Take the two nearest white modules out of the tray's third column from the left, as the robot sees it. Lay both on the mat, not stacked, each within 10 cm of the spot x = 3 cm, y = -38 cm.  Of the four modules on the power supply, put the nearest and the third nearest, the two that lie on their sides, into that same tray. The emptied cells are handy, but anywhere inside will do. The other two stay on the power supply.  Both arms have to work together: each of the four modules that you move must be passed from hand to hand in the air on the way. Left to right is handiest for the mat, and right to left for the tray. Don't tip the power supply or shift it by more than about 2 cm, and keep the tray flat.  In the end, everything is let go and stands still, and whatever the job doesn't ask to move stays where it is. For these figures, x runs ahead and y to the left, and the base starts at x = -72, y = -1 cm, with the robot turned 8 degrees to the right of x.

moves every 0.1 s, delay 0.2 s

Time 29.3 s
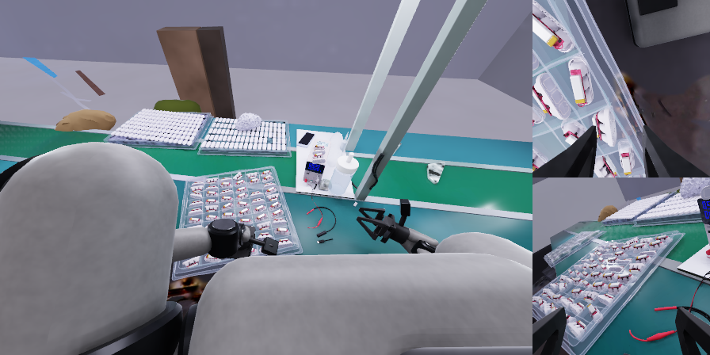C546 R583637335419500558552543574078e592602227 L484653306501600500478500402032e419561267

R500497500 L500498500 B519504503
R500498500 L500498500 B519504503
R500498500 L500497500 B519504503
R500497500 L500497500 B519503503
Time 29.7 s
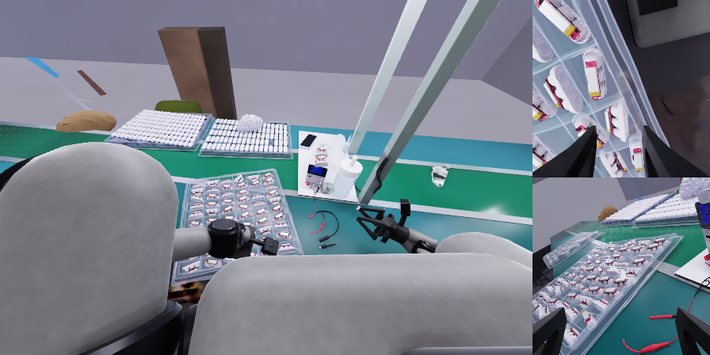C547 R578634336418500558552543574078e588599228 L480650307501600500478500402032e415558268

R500497500 L500497500 B519503503
R500498500 L500497500 B519503503
R500498500 L500498500 B519504503
R500497500 L500498500 B519504503
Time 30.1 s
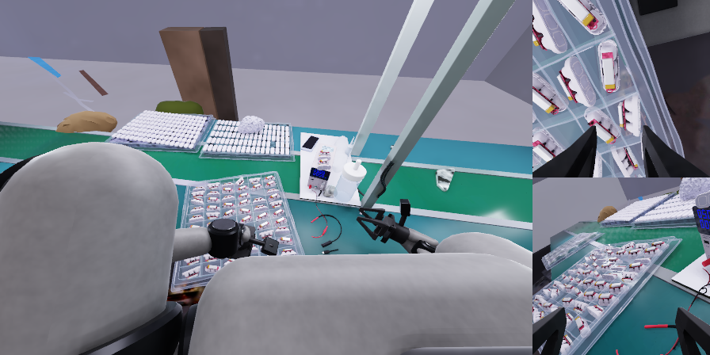C546 R580634339419500558552543574078e589599231 L481649310501600500478500402032e416558271

R500497500 L500497500 B519504503
R500498500 L500497500 B519503503
R500498500 L500498500 B519503503
R500497500 L500498500 B519503503
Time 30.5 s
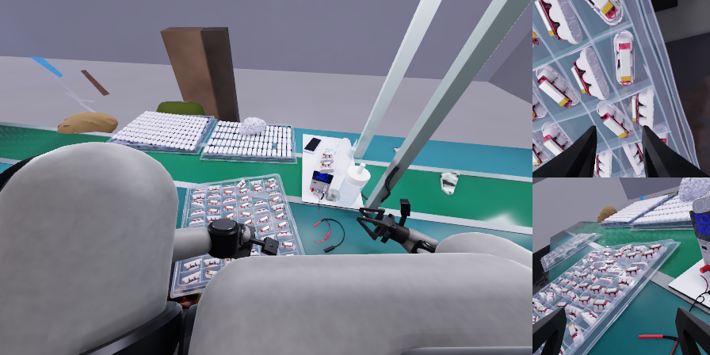C546 R580632339418500557551543574078e591597231 L482648308501600500479500402032e418556269

R500498500 L500497500 B519504503
R500497500 L500497500 B519504503
R500497500 L500498500 B519504503
R500498500 L500498500 B519503503
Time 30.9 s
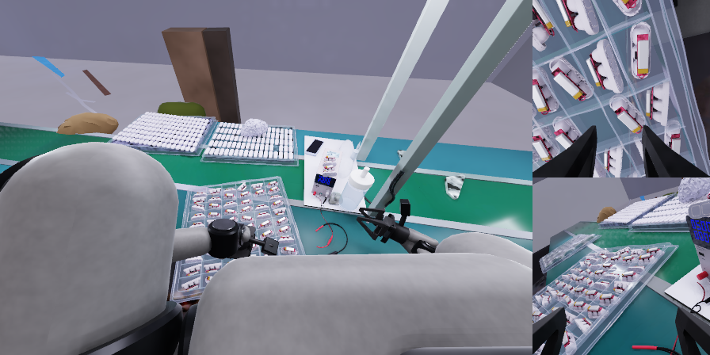C546 R583641338418500557551543575078e594606230 L484656307501600500480500402032e421565267

R500497500 L500497500 B519503503
R500497500 L500497500 B519503503
R500497500 L500497500 B519504503
R500498500 L500497500 B519504503
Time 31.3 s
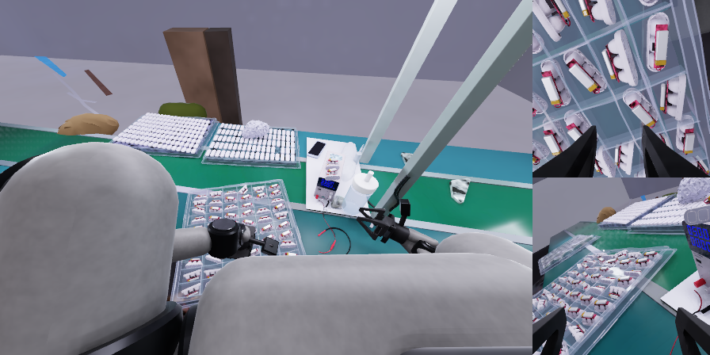C546 R579634338418500557552543574078e589599230 L480650308501600500479500402032e416558269

R500498500 L500498500 B519504503
R500497500 L500498500 B519503503
R500497500 L500497500 B514503502
R500497500 L500497500 B509502501
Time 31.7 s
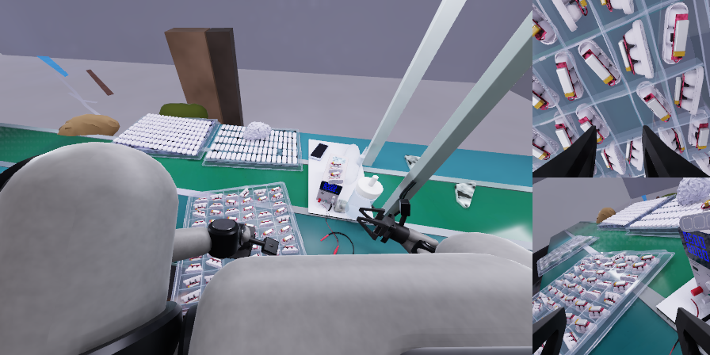C547 R582635335418500558552543574078e592600227 L483651305501600500479500402032e419559266

R500498500 L500498500
R500498500 L500498500
R500497500 L500497500
R500497500 L500497500
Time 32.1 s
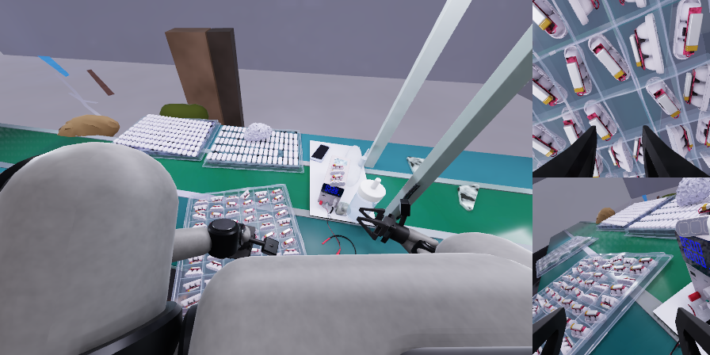C546 R580635335418500558552543574078e590600227 L482651305501600500479500402032e417559265

R500497500 L496507485501499500500
R500498500 L491516471501498500500
R500498500 L487522458498497500500
R500497500 L487522459498497500500
R500497500 L488520462500497500500
R500498500 L488521460499497500500
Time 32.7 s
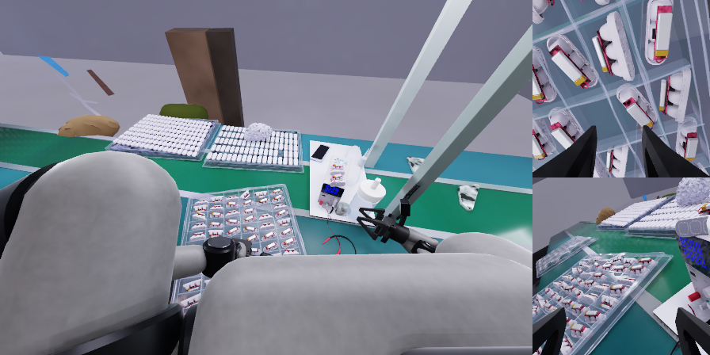C546 R580635335418500558552543574078e590600227 L478659293502600501482501402032e416560260

R500498500 L492512474e499498495
R500497500 L495503490e501496502
R500497500 L499496504
R500497500 L500496508
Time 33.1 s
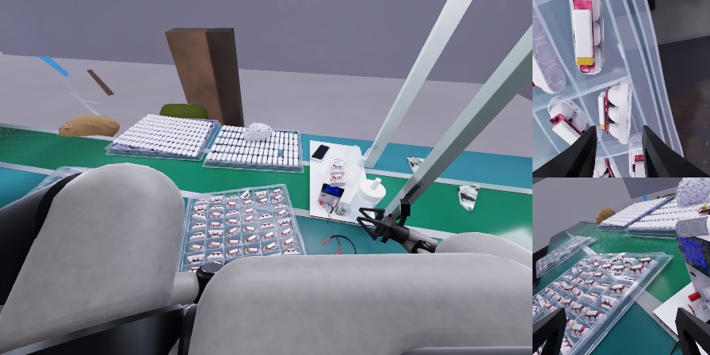C546 R580635335418500558552543574078e590600227 L476665280502600498484498401032e415561256

R500498500 L501497505
R500498500 L501497504
R500497500 L501497503
R500497500 L500497502
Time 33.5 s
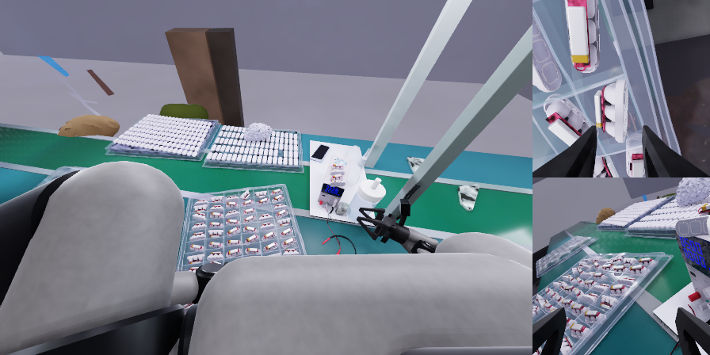C546 R580635335418500558552543574078e590600227 L476665281502600498484498401032e415561256

R500498500 L500497501
R500498500 L500497501
R500497500 L500498501
R500497500 L500498500
R500498500 L500497500
R500498500 L500497500
R500497500 L499498500
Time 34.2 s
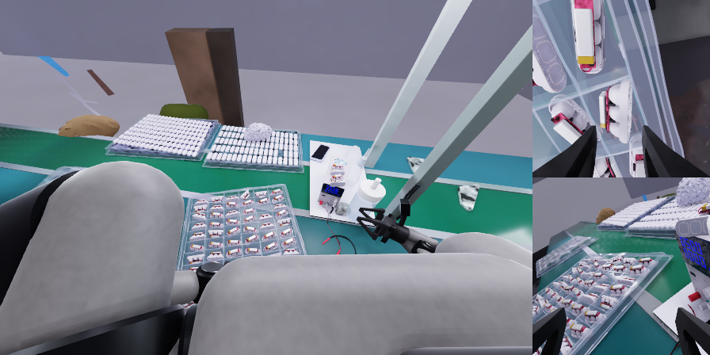C546 R580635335418500558552543574078e590600227 L476665282502600499484499401032e415561257

R500497500 L499498499
R500498500 L500497499
R500498500 L500497500
R500497500 L499498499
R500497500 L499498499
R500498500 L500497500
R500498500 L500497500
R500497500 L500498499
R500497500 L500498500
R500497500 L500497500
R500498500 L500505501
R500498500 L499512502
R500497500 L500515503
R500497500 L504515497
R500498500 L504512497
R500498500 L503510497
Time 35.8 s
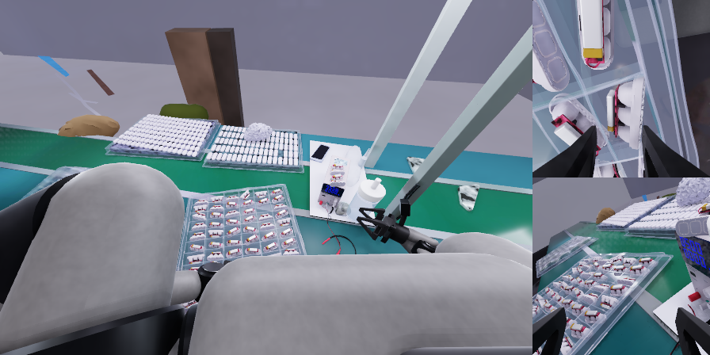C546 R580635335418500558552543574078e590600227 L474669284501600500484500401032e416564257

R500497500 L503505498
R500498500 L503501498
R500497500 L503499498
R500497500 L502499498
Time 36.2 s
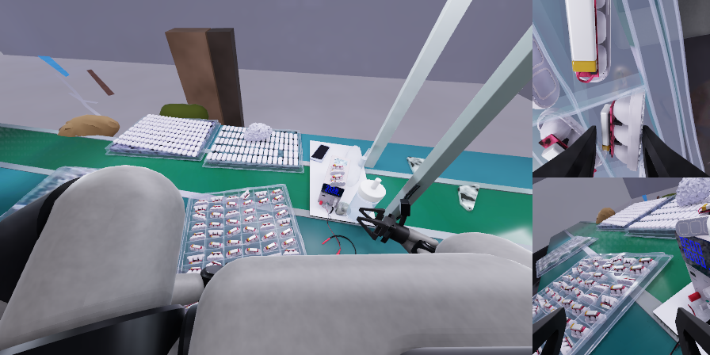C546 R580635335418500558552543574078e590600227 L474673284501600500484500401032e417566257

R500498500 L502498498
R500498500 L502498498
R500497500 L502498498500501500482
R500498500 L501498499500501500482
R500497500 L500498500500500500488
R500497500 L500498500500500500489
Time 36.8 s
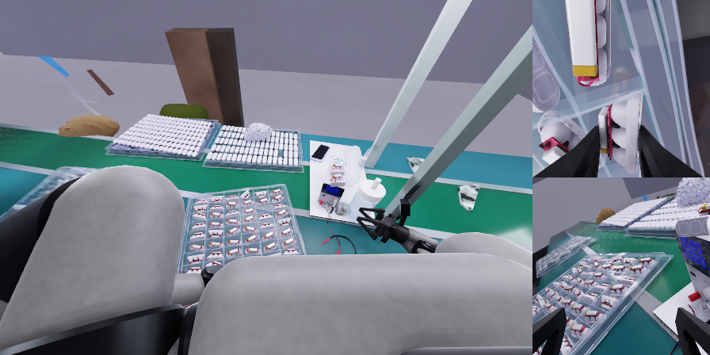C546 R580635335418500558552543574078e590600227 L475673283501600500484500401027e417567257

R500498500 L501498499500501500489
R500498500 L501498499
R500497500 L500497501
R500497500 L500497501
R500498500 L500497501
R500498500 L500497501
R500497500 L500497501
R500497500 L500497501
R500498500 L500498500
R500498500 L500498500
R500497500 L500497500
R500498500 L500497500
R500498500 L500498500
R500498500 L500498500
R500498500 L500497500
R500497500 L500497501
R500497500 L500497501
R499497500 L500498500
R500498500 L500498500
R500498500 L500497500
R500497500 L500497500
R500497500 L500498500
R500497500 L500498500
R487494498508497494500 L500486501
R474490495516494489500 L500475500
R467488493519492488500 L503465503497498497490
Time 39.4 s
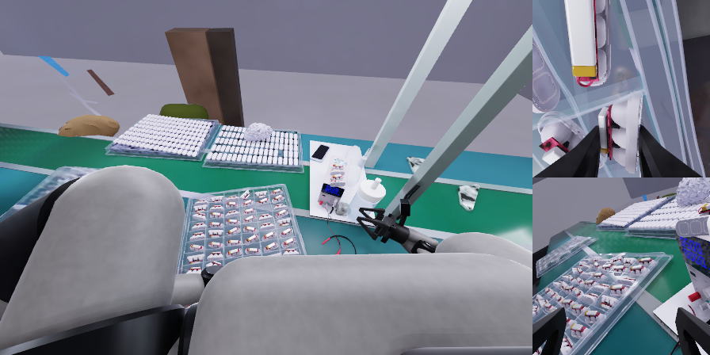C546 R580635335418500557552540575078e590600227 L475673283502600500483501401026e417566257

R468490492518492488500 L500464508495496496490
R469490493518492488500 L509466516491492490490
R468488494518492488500 L518468523488490485490
R468489494518493488500 L525471528485488480490
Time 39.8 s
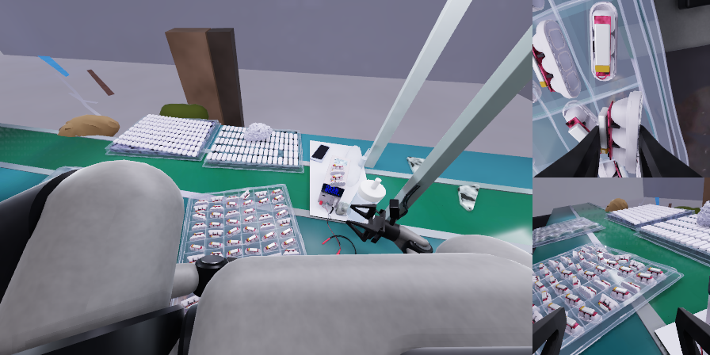C546 R568631332413501549548510587078e587601225 L479661285509599495487496401026e415560257

R469488494519493488500 L531473527482486477490e501494514
R469489494519493488500 L532475530482486477490e505502516
R469489495519493488500 L535474530481487476490
R469488496518493489500 L536473535483486475490
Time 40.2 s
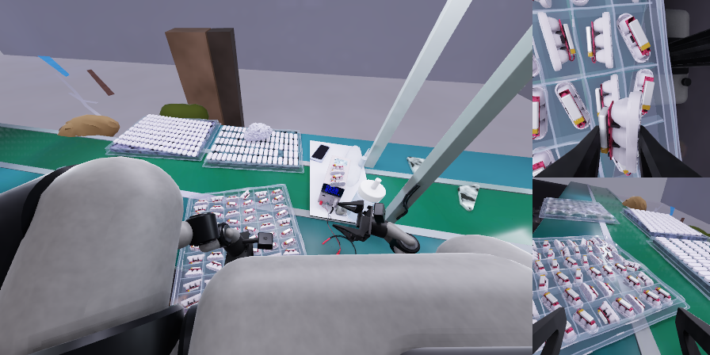C546 R555628329408506539537478590078e584603225 L490651297541589478501476403026e414558261

R470487497519493488500 L536475529481486475490
R472487499517494490500 L537476525480486475490
R474489500513496492500 L539474527481486474490
R477493502508498495500 L538473530482486474490
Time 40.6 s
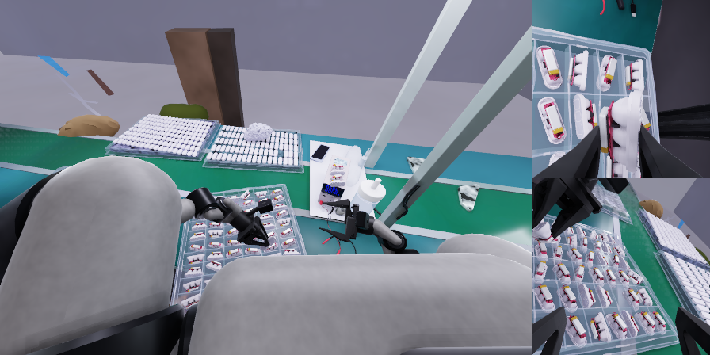C546 R543625327406513531521450584078e581604226 L504641312573562471507451413026e418566266

R479495504505499498500 L538473530482487474490
R481497506 L538473530481487474490
R482497507e495500507 L537473531481487474490
R490496506e499499505 L523482517489492485490
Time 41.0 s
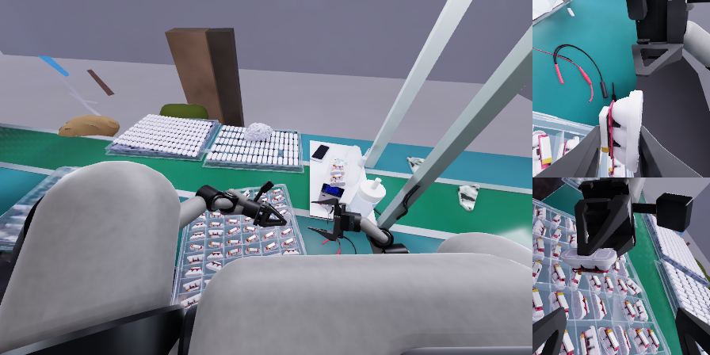C546 R532625327406516529514441579078e578606227 L520630328596519480500427432026e428579270

R498496503 L509491502496498495490
R501497502 L500496498
R501498501 L498497499
R501498501 L498497499
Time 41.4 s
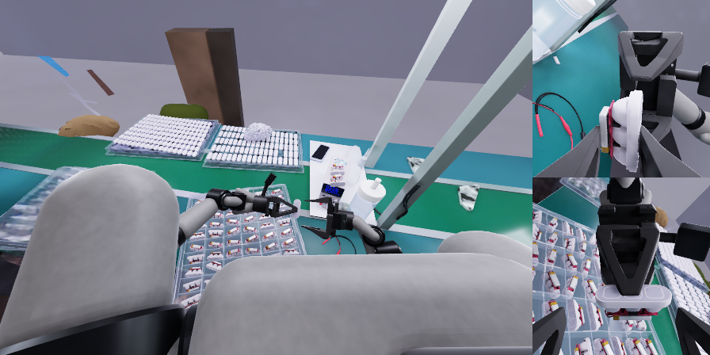C546 R529624328405515529514440578078e577607228 L526626332599504485494422438026e435586271

R501498501 L499497499
R501498501 L499498499
R500497501 L498498499
R500497501 L499498500
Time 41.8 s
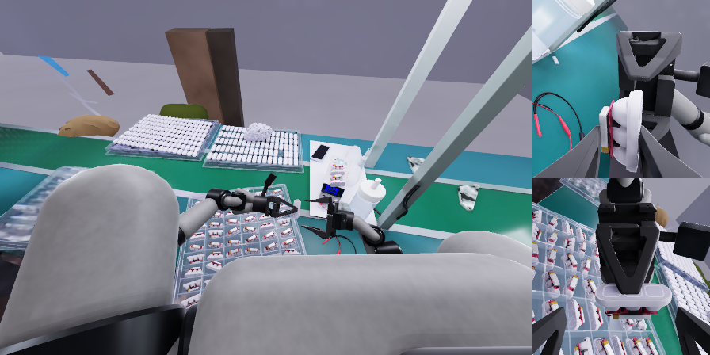C546 R529624328405515529514440578078e577607228 L526626332599503485493421439026e434585271

R500497500 L499498500
R500497500 L500498500
R500497500 L500498500
R500497500 L500498500
R500497500 L500498500
R500497500 L500498500
R500497500 L500497500
R500497500 L500498500
R500497500 L500497500
R500498500 L500497500
R500498500 L500497500
R500498500 L500497500
R500498500 L500497500
R500498500 L500497500
R500498500 L500498500
R500497500 L500498500
R495495504 L500498500
R490493507 L500498500
R487494507 L500498500
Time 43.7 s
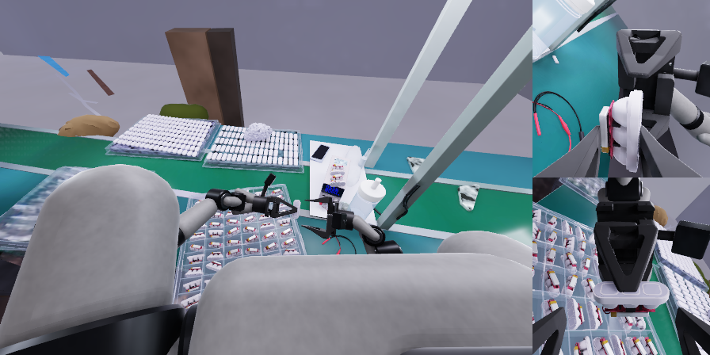C546 R529624328406515529515440578078e576607229 L526626332599504485494421439026e434585271

R486495505 L500498500
R488498504 L500498500
R490498504 L500498500
R494498502 L500498500
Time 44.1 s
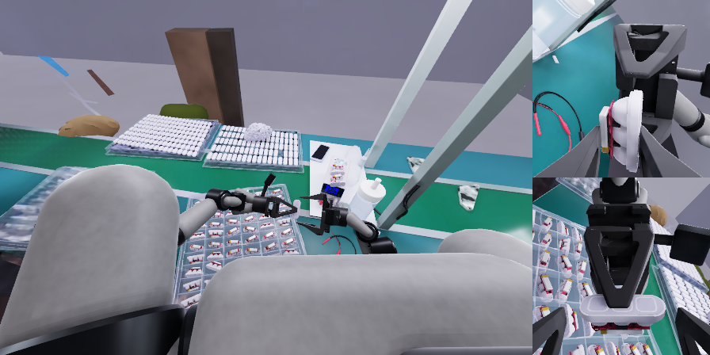C546 R524623331406515529515440578078e574608230 L526626332599504485494421439026e434585271

R497498501 L500497500
L500497500
L500498500
L500498500
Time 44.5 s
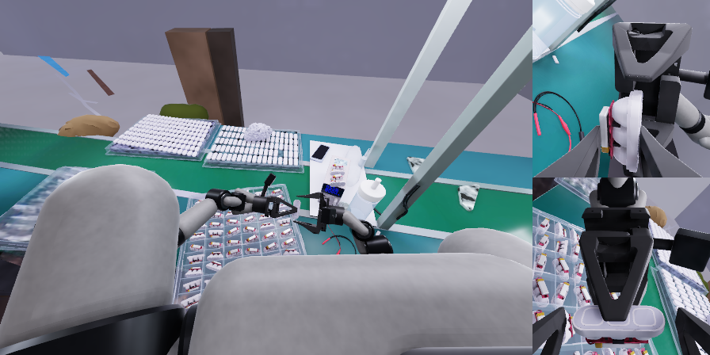C546 R523623332406515529515439578078e573608231 L526626332599504485494421439026e434585271

L500497500
R500498500500499500470 L500497500
R500498499500499500470 L500498500
R500497499500500500484 L500498500
R501497500500500500488 L500497500
R501497500500500500488 L500497500
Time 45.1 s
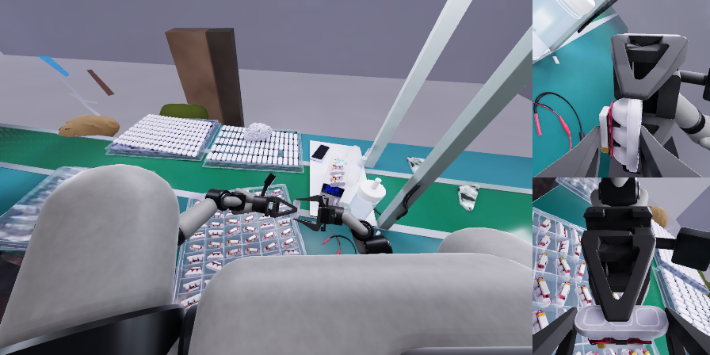C546 R523623332406515529514439578061e573608231 L525625332599504485494421439026e434585271

R500498499500500500488 L500497500
R500498499 L500498500
R500497500 L500498500
R500497500 L501497500
R500497500 L500497500
R500497500 L500497500
R500497500 L500498500
R500497500 L501497500
R500497500 L500498500
R500497500 L500498499
R500497500 L500498500
R500497500 L500497500
R500497500 L500497500
R500497500 L500498500
R500497500 L500498500
R500497500 L500497500
R500497500 L500498500
R500497500 L500497500
R500497500 L500497500
R500497500 L500498500
R500497500 L500498500
R500498500 L500497500
R500497500 L500497500500500500517
L500498500500500500517
L500498500500500500513
L500497500
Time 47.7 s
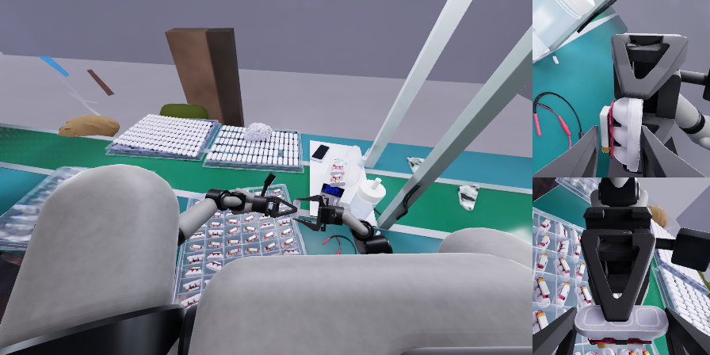C546 R523623332406515529514439578061e574608231 L525625332599503485493421439039e434585271

R517503495499500496490 L486499499501501502500
R533505491498499492490 L473501499502501505500
R547516486496498483490 L465507492504502513486
R549522483494496477490 L465509487507503519486
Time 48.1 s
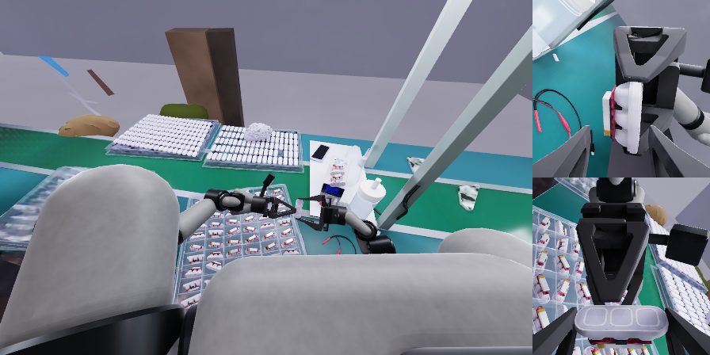C546 R530624331407520530512439578061e577606230 L521627331599506484495421439041e431583270

R556528482493496473490 L466515480509503525492
R557530482493496472490 L466521472509504529500
R558532482492496470490 L466521469508505530500
R559533481492496469490e531476495 L464519473509504530500
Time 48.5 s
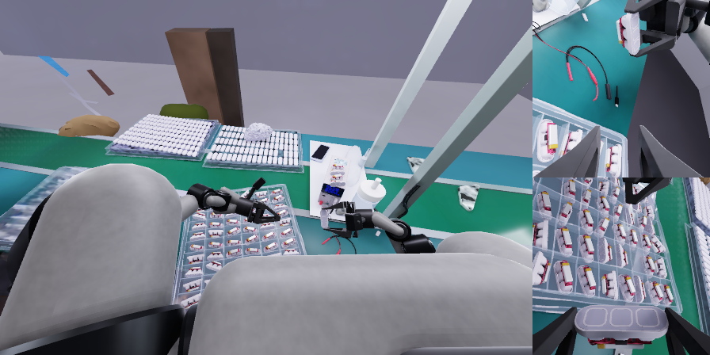C546 R553634325418553524488445582061e589601227 L508633323590539482517430430027e422573266

R561532482492497470490e530475496 L464518475510504530500
R562531482492497470490 L465519472509504530500
R563531482492497470490 L466518473509504530500
R563531481492497470490 L466517474510505529500
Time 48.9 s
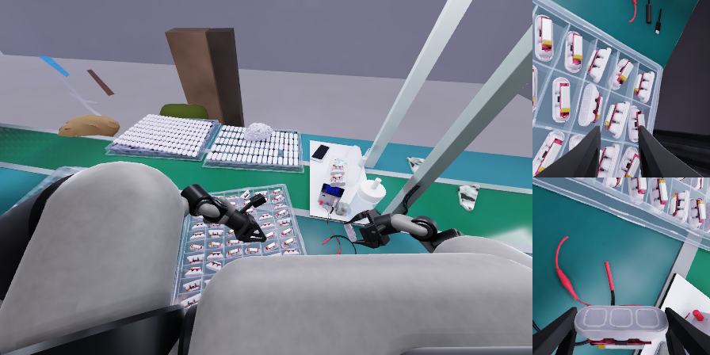C546 R574646320443581516466460585061e598594226 L497642312568572484536449422027e416564263

R561530482492497471490 L467516475510505529500
R558529483492497472490e512486502 L467517474509504529500
R545526487494498478490e510489503 L474517477508504524500
R533524489496498484490 L481519478507504520500
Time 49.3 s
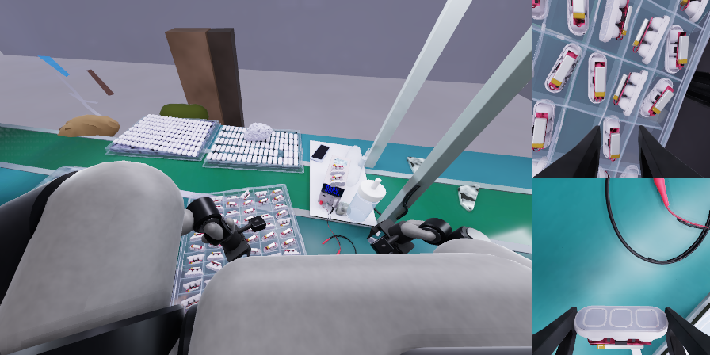C546 R602660313487599505450489586061e603590226 L480652300523597494548483414027e415562261

R519521493498499491490 L490521485505502513500e509513501
R510518497499500496490 L496523490502501507500e509511503
R504514502 L498512500501500503500
R504511502 L501500507
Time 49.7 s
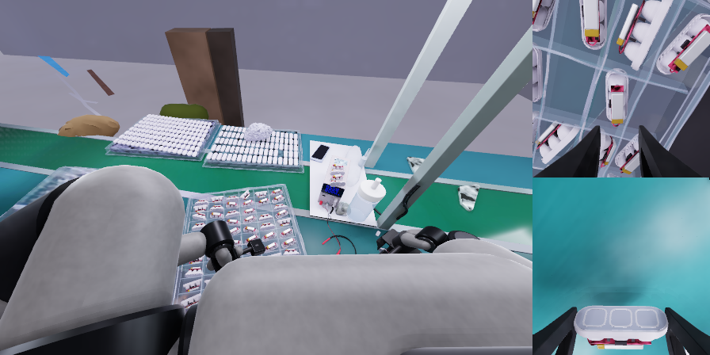C546 R610670310500600501448499585061e605589227 L474660291503600498547497412027e417566259

R504504502 L502497503
R503500501 L501497502
R502498501 L501497503
R502499500 L501497502
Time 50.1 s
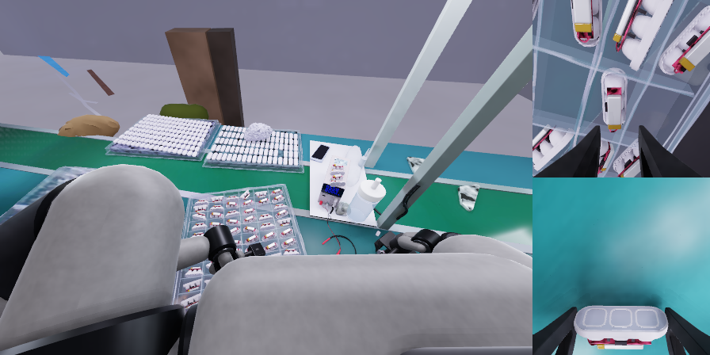C546 R611674310501600501447500585061e605589229 L474663292501600498547498412027e418568260

R502499499 L501497502
R502499500 L501497502
R502499499 L501498501
R501498499 L500498500
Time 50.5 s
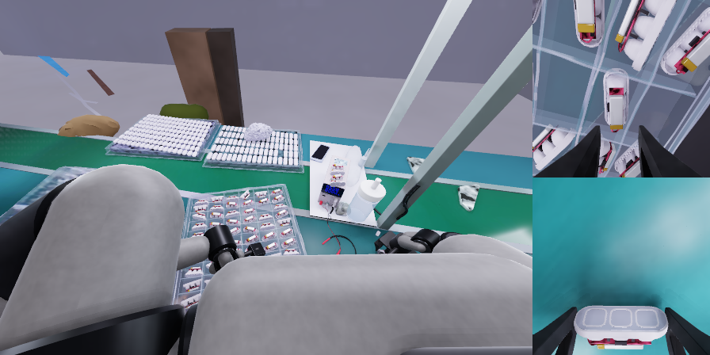C546 R611674310501600501448500585061e605589230 L474663292501600499547499412027e418568260

R501498500 L500497500
R500497500 L500497500
R500497500 L499498500
R500498500 L499498500
R500498500 L499498500
R500497500 L500498500
R500497500 L500497500
R500498500 L500497500
R500498500 L499498500
R500497500 L500498500
R500497500 L500497500
R500498500 L500497500
R500498500 L500498500
R500497500 L500498500
R500497500 L500497500
R500498500 L500497500
R500498500 L500498500
R500497500500500500514 L500506501
R500497500500500500512 L500513502
R500496500500500500509 L501516501
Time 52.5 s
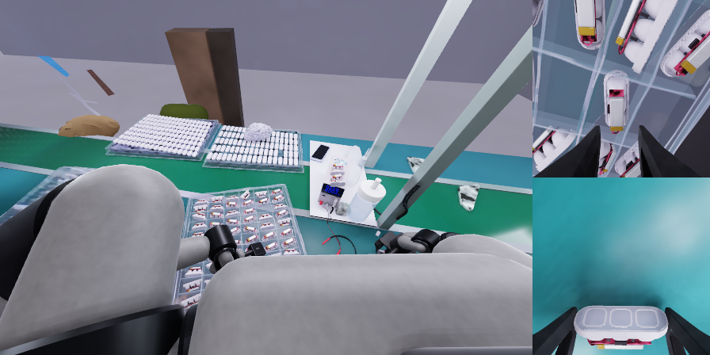C546 R611674310502600501448500585063e605589230 L474663293501600500547499412027e418569260

R500495500 L504516498
R500485500 L504514496
R500476500 L504511496
R498473500 L503510497
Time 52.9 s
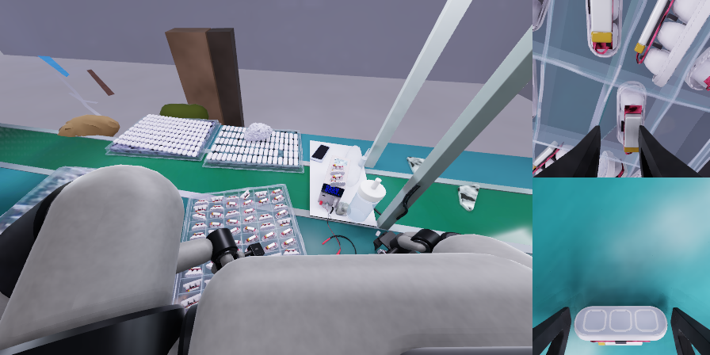C546 R611673310502600501448500585071e605589229 L473669295500600501547501412027e420571261

R500500500500500500500 L500500500500500500500 B500500500
R500500500
R500496498 L500496497
R501492502 L500496497
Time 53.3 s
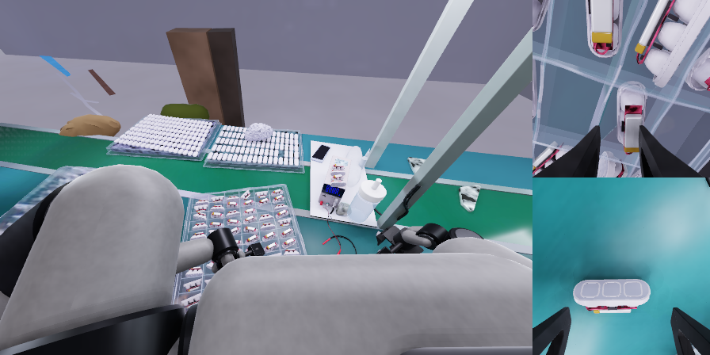C546 R611669310502600500449501586071e605588228 L473669295500600501547501412027e420571261

R498497501 L501497498
R498497500 L500498497
R499497500 L500498497
R499497500 L500498497
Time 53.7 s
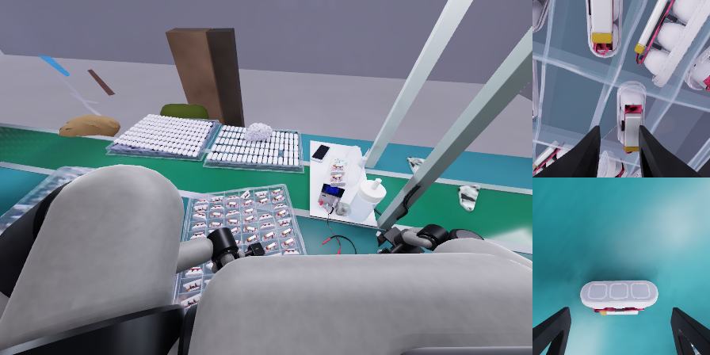C546 R612667311502600502449500586071e605588227 L473668295500600501547501412027e420571261

R499498500 L501498498
R499498500 L501498499
R500498500
R500490500 L503498495499501499506
